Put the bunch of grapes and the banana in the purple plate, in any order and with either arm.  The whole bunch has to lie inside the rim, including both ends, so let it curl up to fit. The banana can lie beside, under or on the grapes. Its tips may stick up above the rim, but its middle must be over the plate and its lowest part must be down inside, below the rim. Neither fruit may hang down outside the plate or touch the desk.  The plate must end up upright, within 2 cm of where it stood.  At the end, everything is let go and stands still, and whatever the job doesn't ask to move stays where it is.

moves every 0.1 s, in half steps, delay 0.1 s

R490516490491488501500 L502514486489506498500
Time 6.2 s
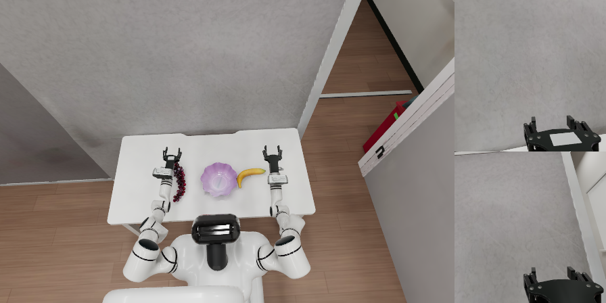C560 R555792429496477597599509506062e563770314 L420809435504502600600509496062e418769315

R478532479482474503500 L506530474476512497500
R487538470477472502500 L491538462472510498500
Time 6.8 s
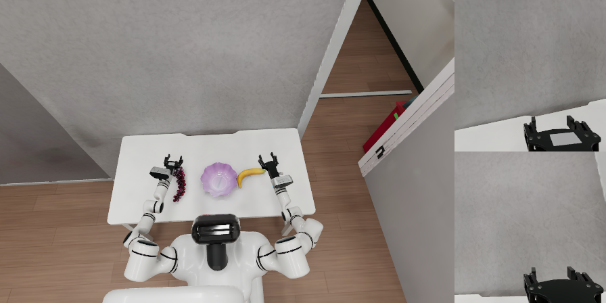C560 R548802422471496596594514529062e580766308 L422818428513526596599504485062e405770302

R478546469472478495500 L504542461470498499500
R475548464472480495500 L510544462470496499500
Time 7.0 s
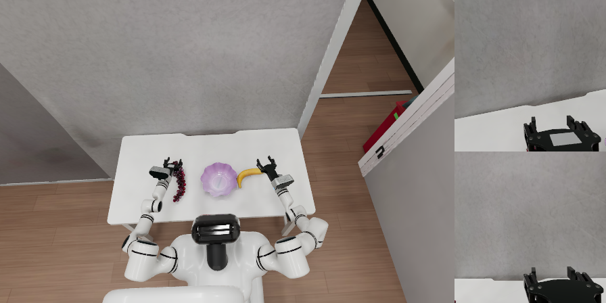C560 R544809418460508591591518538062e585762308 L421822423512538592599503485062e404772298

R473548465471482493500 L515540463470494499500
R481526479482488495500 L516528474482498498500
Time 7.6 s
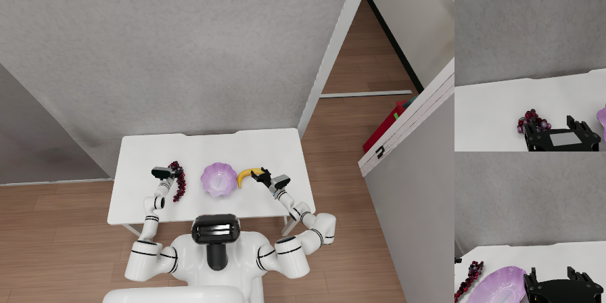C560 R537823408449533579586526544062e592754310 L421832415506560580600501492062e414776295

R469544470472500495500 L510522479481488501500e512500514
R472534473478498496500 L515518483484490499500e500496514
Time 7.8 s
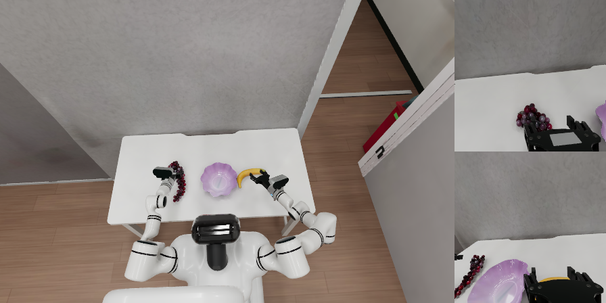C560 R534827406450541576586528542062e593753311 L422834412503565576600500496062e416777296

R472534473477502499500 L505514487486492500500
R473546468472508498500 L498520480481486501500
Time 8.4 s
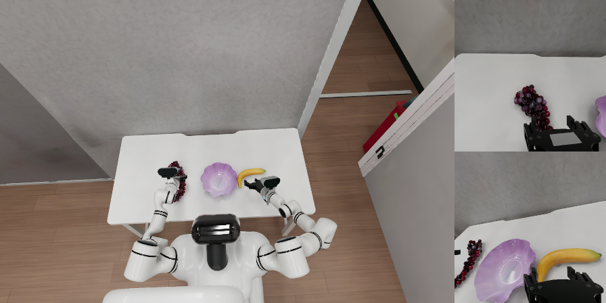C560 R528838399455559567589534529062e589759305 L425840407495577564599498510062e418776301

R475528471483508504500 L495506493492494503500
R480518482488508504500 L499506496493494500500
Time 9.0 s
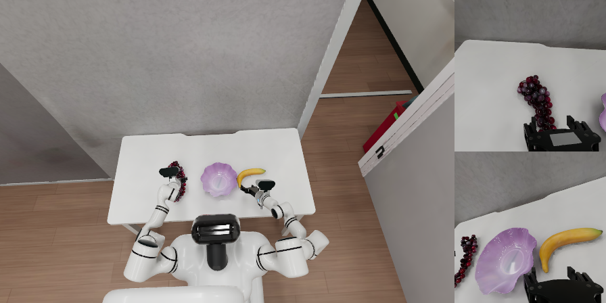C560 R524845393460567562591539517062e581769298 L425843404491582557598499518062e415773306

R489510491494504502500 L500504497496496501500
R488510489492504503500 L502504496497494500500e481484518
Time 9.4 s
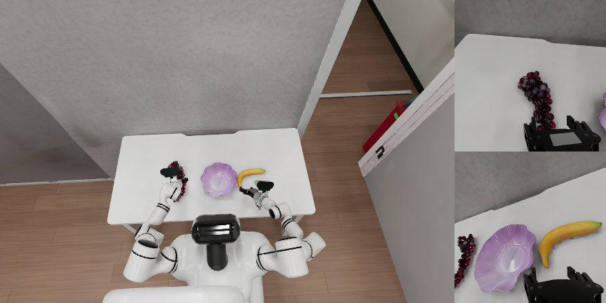C560 R522847392462570561591540511062e578771297 L426845402489584554598499521062e414771309

R491502497 L490496502
hold
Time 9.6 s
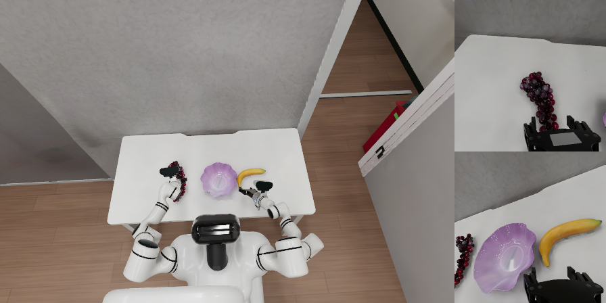C560 R521847391462570560591540510062e576772296 L424844403488584554598500521062e412770310

hold
hold
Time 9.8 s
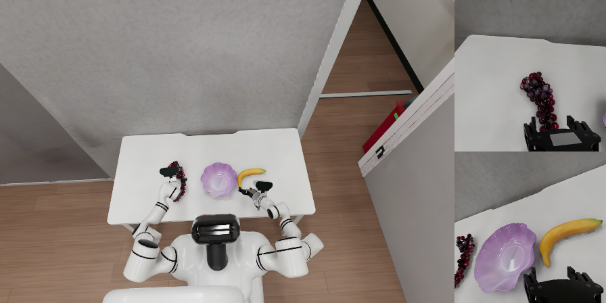C560 R521847391462570560591540510062e576772296 L424844403488584554598500521062e412770310

L500504503
L499510508502500499500
L500510510
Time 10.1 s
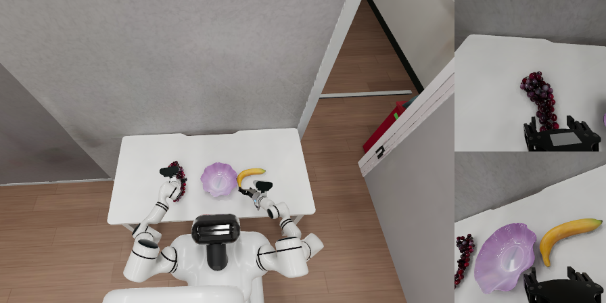C560 R521847391462570560591540510062e576772296 L424845403488583554598500521062e412770310

L500510507504502499500e479486512
L503510508e475482513
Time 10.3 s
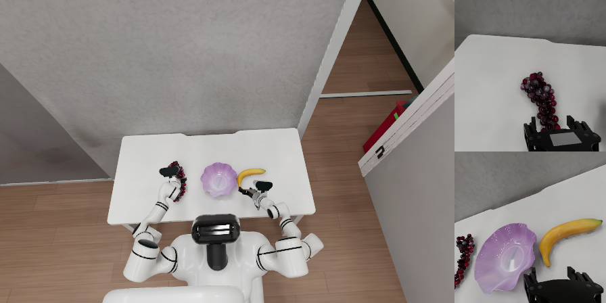C560 R521847391462570560591540510062e576772296 L425846404489583554598499521062e412769311

L488502514
L492502513504500502500
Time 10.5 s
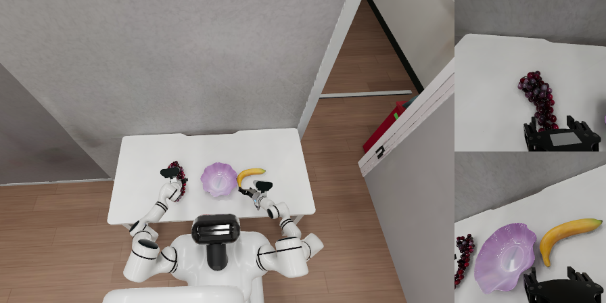C560 R521847391462570560591540510062e576772296 L424847404489583555598499520062e410768312

L500508510504502499500
L502510506e487488509
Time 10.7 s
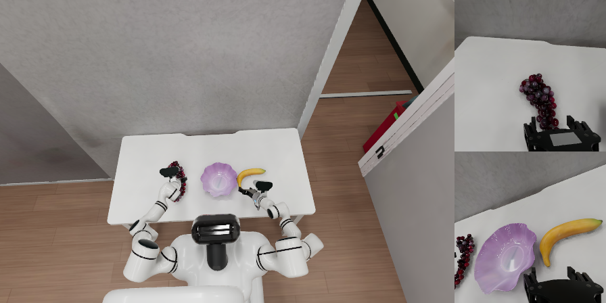C560 R521847391462570560591540510062e576772296 L424847406489582557598499520062e409768312

L501514504502502499500e486486512
L491504516506502501500
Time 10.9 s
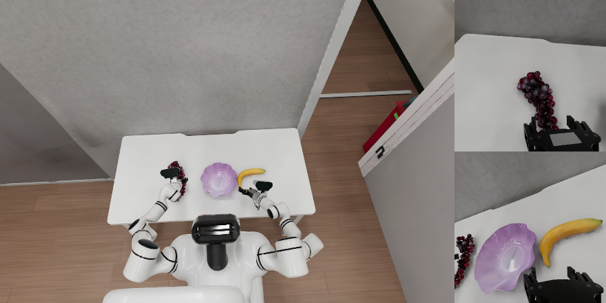C560 R521847391462570560591540510062e576772296 L425849405490582557598498520062e409767313

L494506512
L499510508503502500500
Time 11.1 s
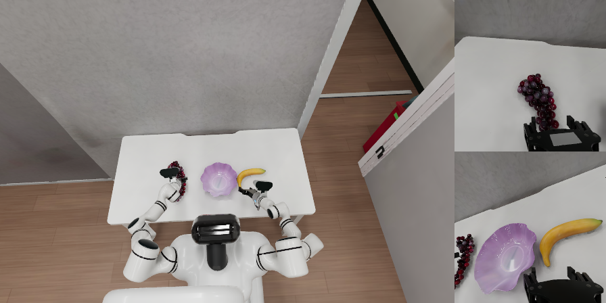C560 R521847391462570560591540510062e576772296 L423850407490581558598498519062e408766314

L501510509504502499500e497492509
L502508506e494490512
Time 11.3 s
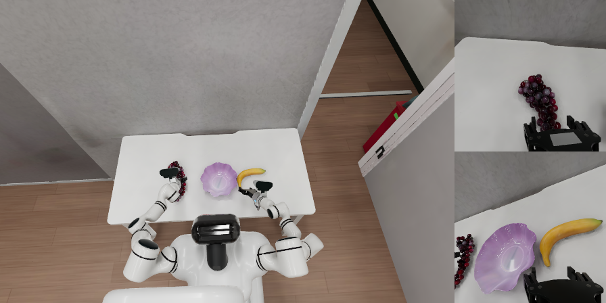C560 R521847391462570560591540510062e576772296 L424851407491580559598498519062e408766314

L495504513506502501500
L498508514
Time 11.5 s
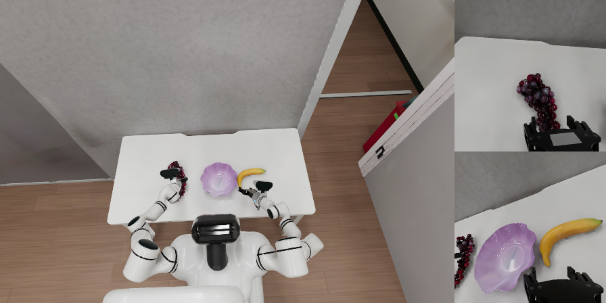C560 R521847391462570560591540510062e576772296 L424852408491580560598497518062e408765315

L501510504
L505508507503502500500
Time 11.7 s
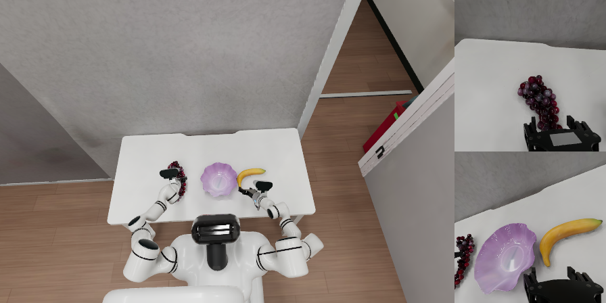C560 R521847391462570560591540510062e576772296 L423852409491578561598497518062e408765315

L504510509504502499500e500494510
L505512507e499490513
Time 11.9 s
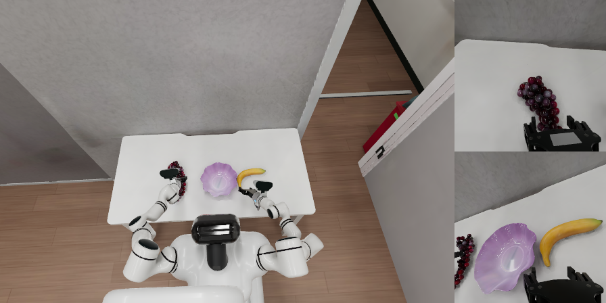C560 R521847391462570560591540510062e576772296 L423854410491578562598497518062e409765315

L496504512503502500500
L497508509
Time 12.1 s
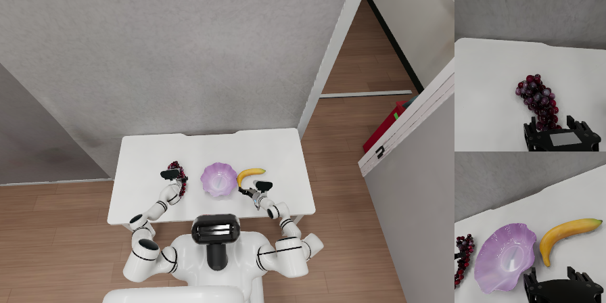C560 R521847391462570560591540510062e576772296 L423855410492577563598497517062e409765317

L501510504503502500500
L505512504
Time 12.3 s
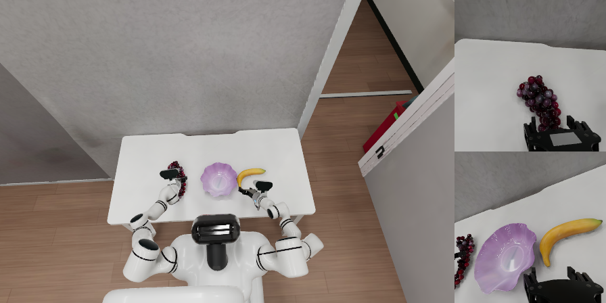C560 R521847391462570560591540510062e576772296 L422856411492577563599497517062e410765317

L505514504
L504512502e506492515
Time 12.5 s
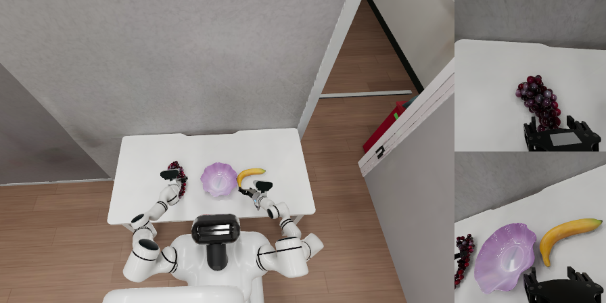C560 R521847391462570560591540510062e576772296 L422857412492576564599497516062e411765317

L507510503e507490517
L500506510
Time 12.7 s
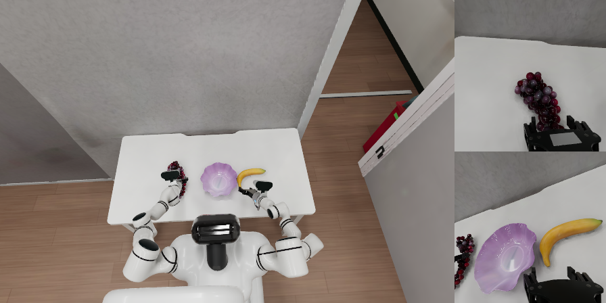C560 R521847391462570560591540510062e576772296 L423859411492577563599496517062e411764318

L497508507
L505512504
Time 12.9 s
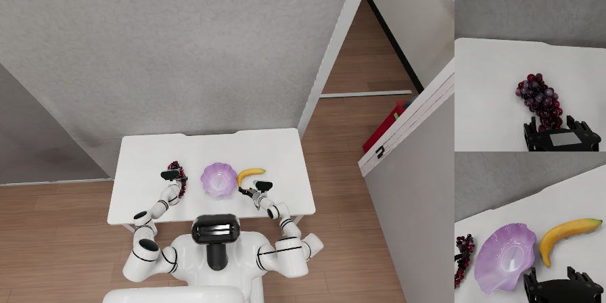C560 R521847391462570560591540510062e576772296 L422859412492576564599497516062e412764320

L507514503
L505510504
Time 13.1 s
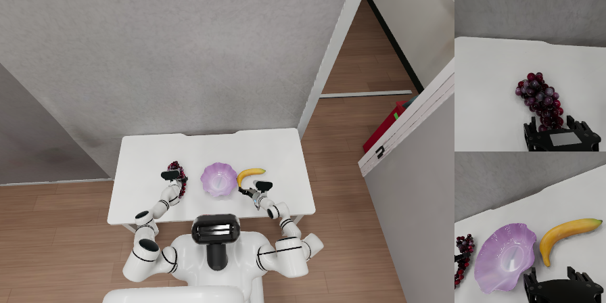C560 R521847391462570560591540510062e576772296 L422861412492576564599497516062e414764320

L507512503
L507514503
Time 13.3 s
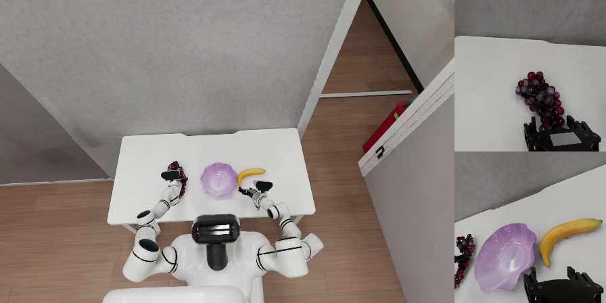C560 R521847391462570560591540510062e576772296 L422862413492576564599497516062e416764321

L507512503e517492515
L507510503e520490518
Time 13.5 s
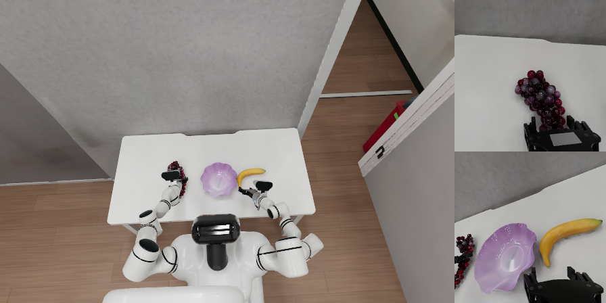C560 R521847391462570560591540510062e576772296 L422863413492576564599497517062e417764321

L504506509
L503508505
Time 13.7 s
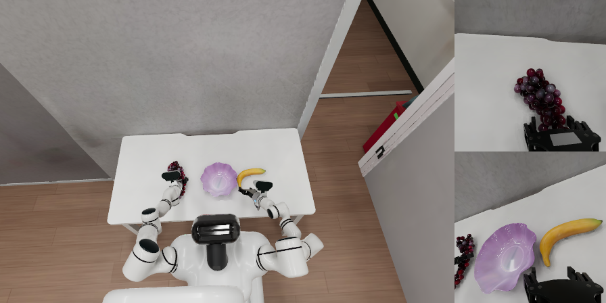C560 R521847391462570560591540510062e576772296 L423864413492577564599497517062e419763323

L508506501
L507504500
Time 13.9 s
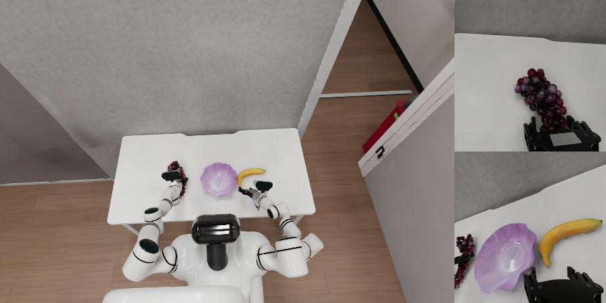C560 R521847391462570560591540510062e576772296 L422865414492576564599497517062e421763323

L506502498
L506502498
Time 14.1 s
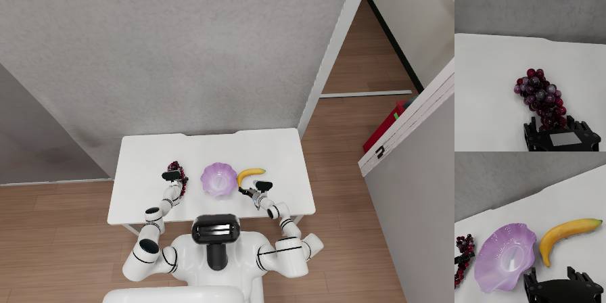C560 R521847391462570560591540510062e576772296 L422865414492576564599497516062e422763324

hold
hold
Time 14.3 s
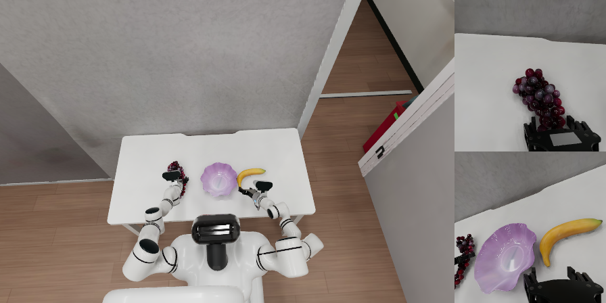C560 R521847391462570560591540510062e576772296 L423865414492576564599497516062e422763324

L502502499500500500460
L502502499500500500460
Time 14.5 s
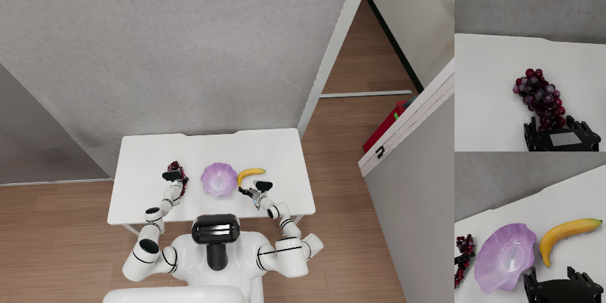C560 R521847391462570560591540510062e576772296 L423865414492576564599497516056e422763324

L506502498499500498460
L506502498499500498460
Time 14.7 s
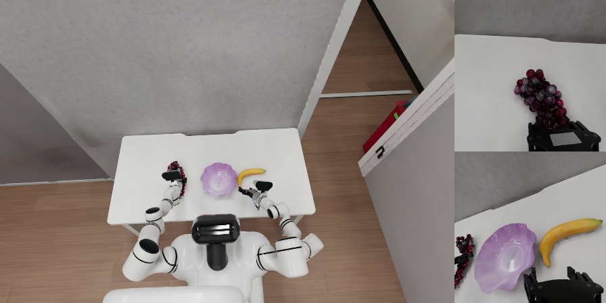C560 R521847391462570560591540510062e576772296 L422865414491576564599498516045e422763324

L506502498500500497460
L506502498500500497460
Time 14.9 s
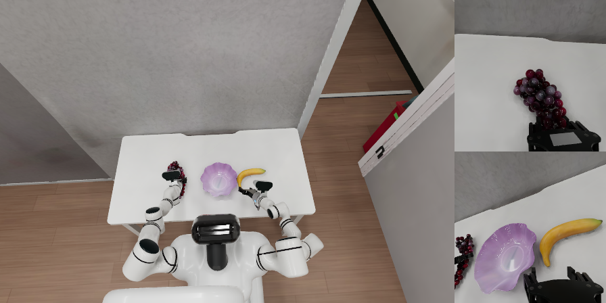C560 R521847391462570560591540510062e576772296 L422865414491576564599497516044e422763324

L506502498499500498460
L506502498
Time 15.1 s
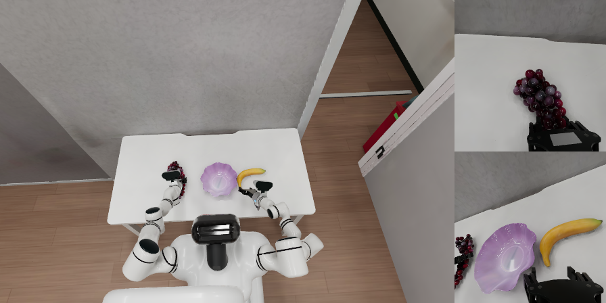C560 R521847391462570560591540510062e576772296 L422865414492576564599497516043e422763324

L506502498
L505502497
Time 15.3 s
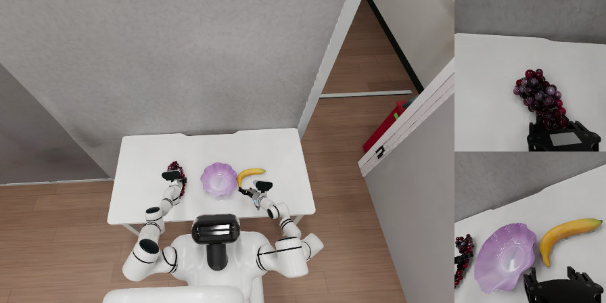C560 R521847391462570560591540510062e576772296 L422865414492577564599497517043e422763324

L505502497
L503502498
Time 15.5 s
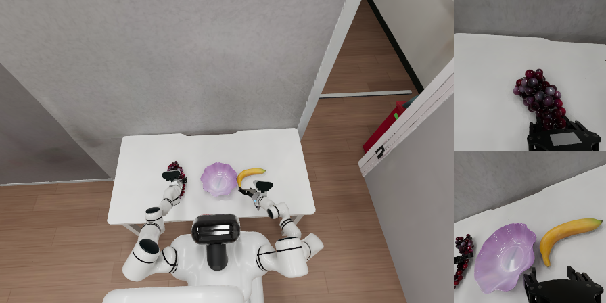C560 R521847391462570560591540510062e576772296 L422865414492577564599497517042e422763324

hold
hold
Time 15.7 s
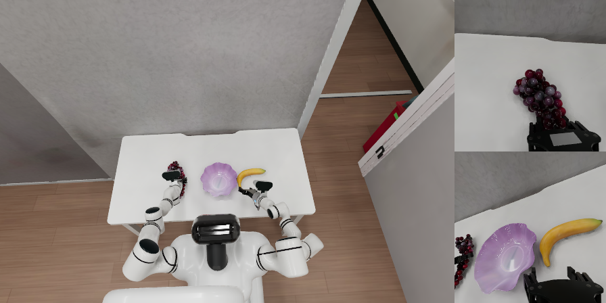C560 R521847391462570560591540510062e576772296 L423865414492577564599497517042e422763324

hold
L503476500
L503450500
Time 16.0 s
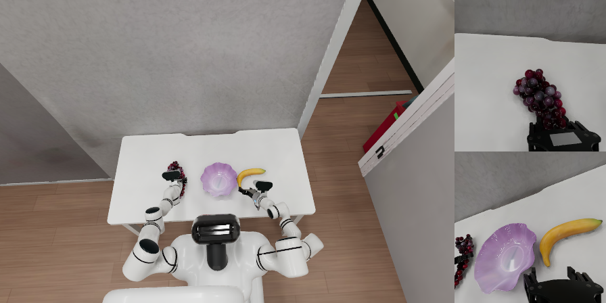C560 R521847391462570560591540510062e576772296 L423864414492577564599497516042e420763324

L502422503501506502490
L502408503501510504490
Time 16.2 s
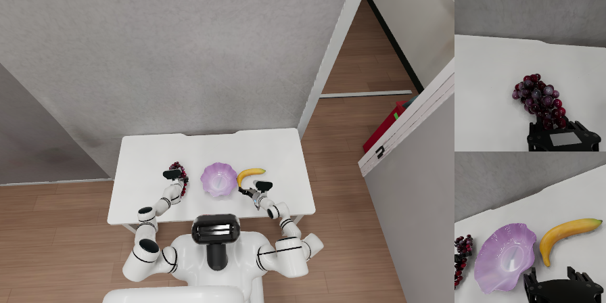C560 R521847391462570560591540510062e576772296 L426859413494577563599496515042e413761323

L511396505501514502490
L513392505501514502490
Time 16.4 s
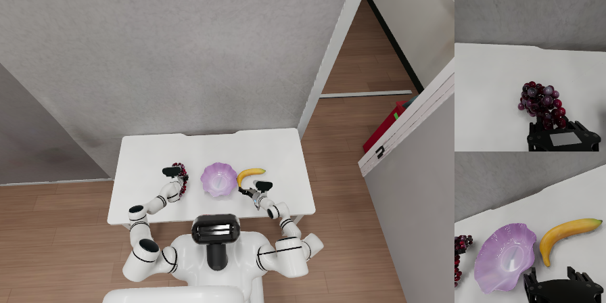C560 R521847391462570560591540510062e576772296 L428850413496577563599496511042e405756324

L512390506502514503490
L518388509502516503490
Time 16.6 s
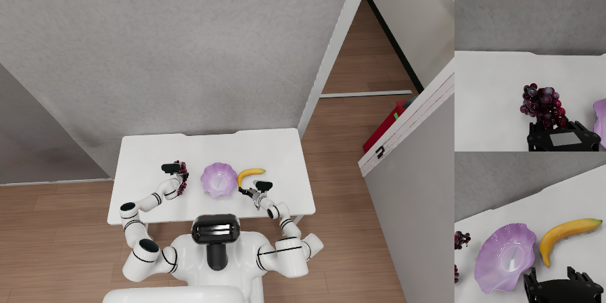C560 R521847391462570560591540510062e576772296 L429842412498578563600496508042e400751325

L528400509502516503490
L537412511502516503490
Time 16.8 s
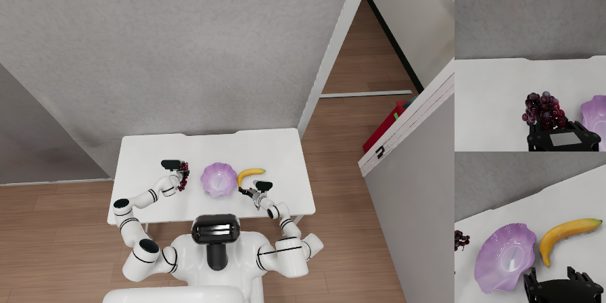C560 R521847391462570560591540510062e576772296 L433830412502578562600497500041e396743327

L553440507502522503490
L563460507502528503490
